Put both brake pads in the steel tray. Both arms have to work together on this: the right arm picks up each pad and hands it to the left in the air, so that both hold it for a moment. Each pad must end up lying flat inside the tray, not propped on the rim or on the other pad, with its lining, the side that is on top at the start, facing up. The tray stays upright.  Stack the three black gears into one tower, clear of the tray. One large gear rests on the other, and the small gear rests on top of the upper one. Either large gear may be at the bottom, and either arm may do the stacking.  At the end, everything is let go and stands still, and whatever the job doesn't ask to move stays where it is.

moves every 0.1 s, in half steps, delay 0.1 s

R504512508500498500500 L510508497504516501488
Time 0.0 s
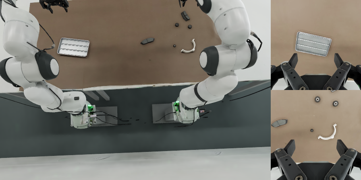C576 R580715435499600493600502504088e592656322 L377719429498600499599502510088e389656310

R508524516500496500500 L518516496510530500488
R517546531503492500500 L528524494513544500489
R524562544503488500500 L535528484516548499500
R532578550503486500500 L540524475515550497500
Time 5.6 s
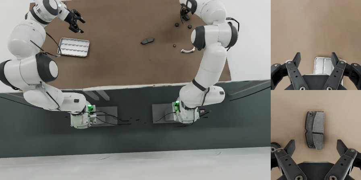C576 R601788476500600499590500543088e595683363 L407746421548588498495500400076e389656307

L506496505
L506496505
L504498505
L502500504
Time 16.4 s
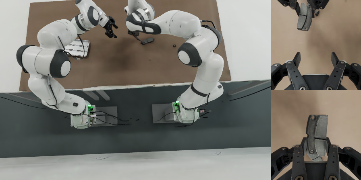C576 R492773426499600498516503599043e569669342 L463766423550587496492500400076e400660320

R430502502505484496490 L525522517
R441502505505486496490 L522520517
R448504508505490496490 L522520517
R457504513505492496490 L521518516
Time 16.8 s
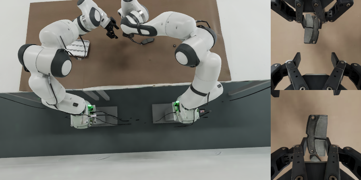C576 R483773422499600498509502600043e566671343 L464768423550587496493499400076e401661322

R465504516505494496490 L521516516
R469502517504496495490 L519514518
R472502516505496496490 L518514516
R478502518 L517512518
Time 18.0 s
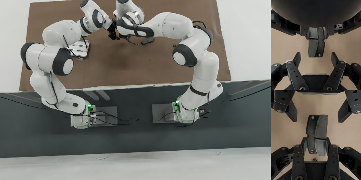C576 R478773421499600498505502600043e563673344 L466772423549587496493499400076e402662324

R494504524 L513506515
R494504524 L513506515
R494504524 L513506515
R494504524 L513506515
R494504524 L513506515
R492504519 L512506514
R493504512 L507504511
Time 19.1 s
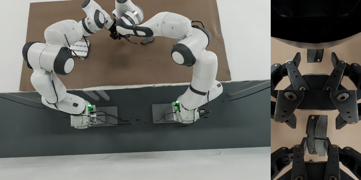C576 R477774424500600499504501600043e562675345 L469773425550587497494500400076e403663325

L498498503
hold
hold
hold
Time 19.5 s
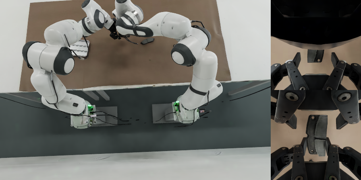C576 R477774424500600500505500600043e562675345 L468773425550587497495500400076e403663325

hold
L498500499500500500460
L498500499500500500460
L498500499500500500460
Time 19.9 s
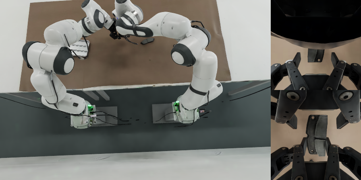C576 R477774424500600500505500600043e562675345 L468773425550587497495500400059e403663325

L498500499500500500460
L500500497500500500460
L500500497500502500461
L500500497500502500461
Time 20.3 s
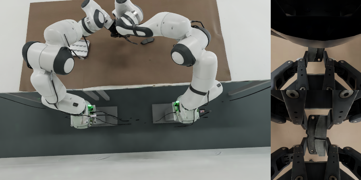C576 R477774424500600500505500600043e562675345 L468773425550587498495500400040e403663325

L500500497500502500461
hold
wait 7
R500498500499500502540
R500498500499500502540
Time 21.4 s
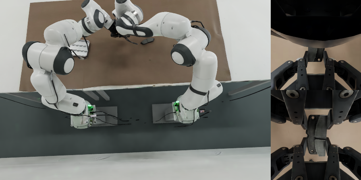C576 R477774424500600500505500600043e562675345 L468773425550587498495500400040e403663325

R500498500499500502540
R501498498497500500535
R514502495497500500522 L472498501
R528504494497500500508 L443496502
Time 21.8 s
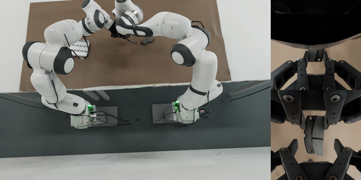C576 R477773425500600500506500600087e562675345 L468773425550587497494500400040e402663326

R542504492 L417498496500494500490
R553506488497498500500 L400496488500488500490
R558506484497494500500 L393492478500484500490
R548506481499494502500 L422484473500488500490
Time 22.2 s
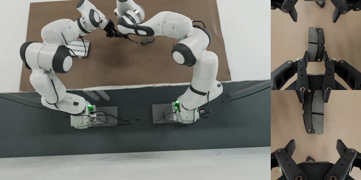C576 R482773426502600500506500600087e564673345 L456776427550587498497499400040e400662325

R548508481498490503500 L424478464501484498490
R550510481499488504500 L424478461501482498490
R558514481498484506500 L411480459503478500490
R549512482498486506500 L424482464503482500490
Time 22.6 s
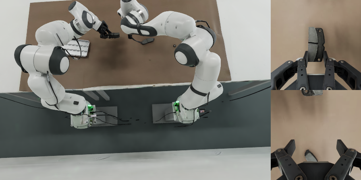C576 R489774426503600501501499600087e567671343 L445776424550587500504498400040e397660321

R550512481498486506500 L420482463506480499490
R552512479498486506500 L419482465506478499490
R556514477498484506500 L408484462506476499490
R544512479498486506500 L426484465504480501490
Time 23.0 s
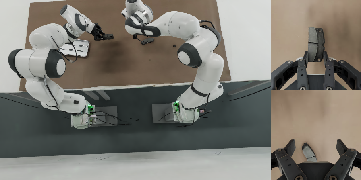C576 R496775426503600500495500600087e570668341 L433776420550587505512498401040e394658316

R547512478498486506500 L423484466504480501490
R549514480498484506500 L421484464504478501490
R556516480498484506500 L411486464506476499490
R545512482498486506500 L428484469506480499490
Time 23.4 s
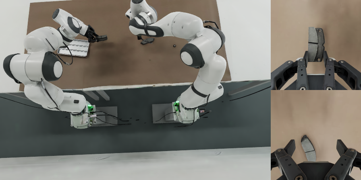C576 R503776426503600500488500599087e573666339 L421776417549587508521498402040e392656311

R546514480498486506500 L425484467506480499490
R548514481498484506500 L423482466506478499490
R553516480498484506500 L414484464506476499490
R542514482498488506500 L430484469506480499490
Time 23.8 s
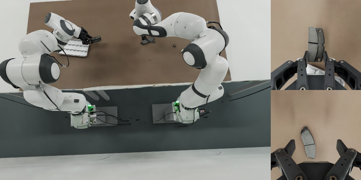C576 R510778425503600500481501598087e575665338 L410776414548587512529498404040e390655306

R542518482499488507500 L427484466506480499490
R545520482499486507500 L425484467507478501490
R549524482499484507500 L416484465507476501490
R542520482498486506500 L432484467507480501490
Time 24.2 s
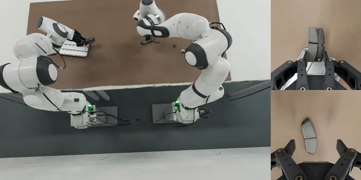C576 R517780425502600500475501597087e577664337 L398777411546587517538498407040e389655303

R536524483499488504500 L432492467506480499490
R531526483501488506500 L429500468506478499490
R528530484501486506500 L425508467504478501490
R525526484501488506500 L438506472504482501490
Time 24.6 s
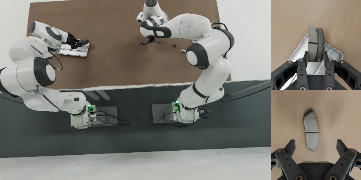C576 R521784425502600499470501595087e579663337 L387778407544587521546498411040e387654300

R519526485501492506500 L457514477506486499490
R513524487501494506500 L474518485506490499490
R508522486499496504500 L483524489506492499490
R507522488 L483528492504494501490
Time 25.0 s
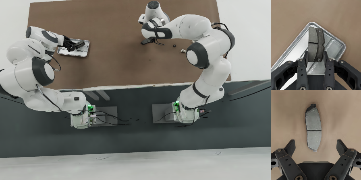C576 R524787424502600499467501594087e579663337 L381781404544587524550498413040e386654300

R505522491 L484528495503494502490
R503520492 L484524498503494502490
R502522494 L487522500
R501524496 L492520501
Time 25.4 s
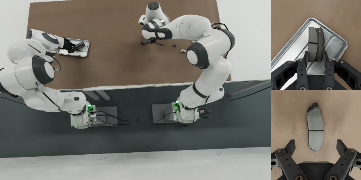C576 R524788424502600499467502594087e579663337 L380785404544587525550499414040e386655302

R501526496 L492522501
R501528496 L492522501
R501526496 L494520501
R500522497 L494514501
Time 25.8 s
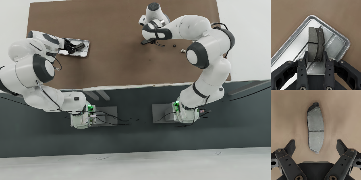C576 R524789424502600499467502594087e579664337 L380787404544586525551499414040e386655304

R500518497 L494510501
R500516497 L496504502
R500516497 L495502504
R500516497 L495502504
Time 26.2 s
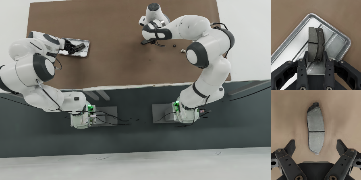C576 R524790424502600499467501594087e579664338 L380788404544586525551499414040e386655305

R501514496 L495502504
R502510497 L496502502
R500504497 L496502502
hold
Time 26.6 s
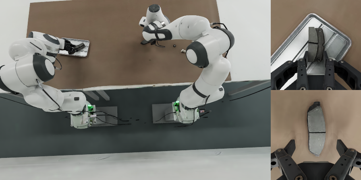C576 R525792423501600499466501594087e579664338 L379788404543586525551500414040e386655305

R497498498
R497498498
R497498498
R497498498
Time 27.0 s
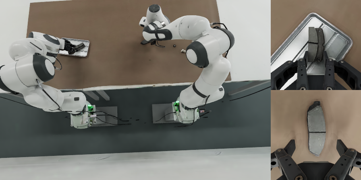C576 R525792423501600499466501594087e579664338 L379788404543587526552500414040e386655305

R497498498
R497498498
R497498498
hold
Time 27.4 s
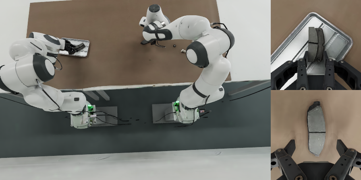C576 R524792423501600499466501594087e579664338 L379789404542587526552500415040e386655305

hold
hold
hold
hold
R501498498500500500460 L500496500500500500532
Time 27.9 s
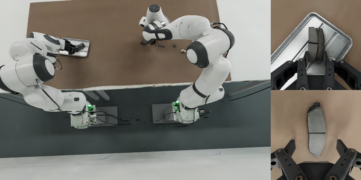C576 R524792423500600499466501594087e579664338 L379789404542587526552500415040e386655305

R501498498500498500460 L500496500500500500532
R501498498500498500460 L500496500500500500532
R501498498500500500460 L500496500500500500525
R501498498500500500460 L502472501500500500512
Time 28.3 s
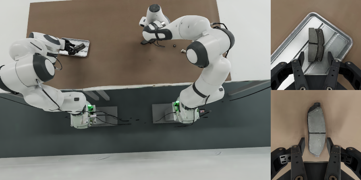C576 R524792423500600499465501594044e579664338 L379789404542587526552500415072e386655304

R501498498500500500460 L506446502
R504496495500500500465 L528430506500506500500
R502494497500500500465 L554426506497512500500
R502494497501500498465 L569430505496516499500
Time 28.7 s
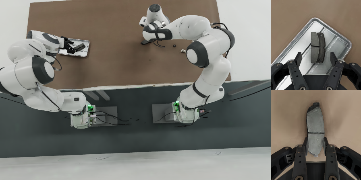C576 R524792423500600499465501594034e579664338 L382781406543586528551502414071e386654300

R502494497 L582448508494518501500
R502494497 L587462509493520502500
R502494497 L587474512492522504500
R502476497 L589480513492522504500
